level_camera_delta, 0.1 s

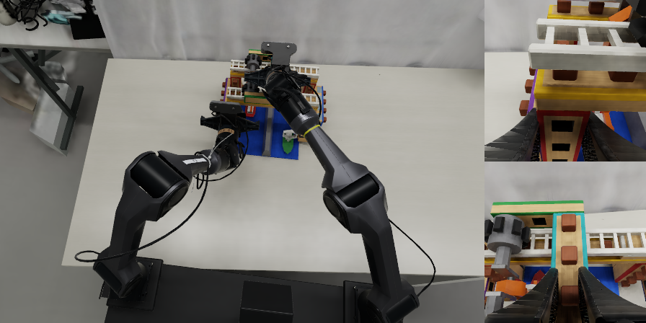R 103 729 567, 6 70 71, 100 0 -8, 15. L -13 840 530, 8 40 91, 100 0 -9, 31. Camera 950, 2 92 39, 100 -2 0

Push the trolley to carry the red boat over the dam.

R507503496499501500499 L500500500500500500469
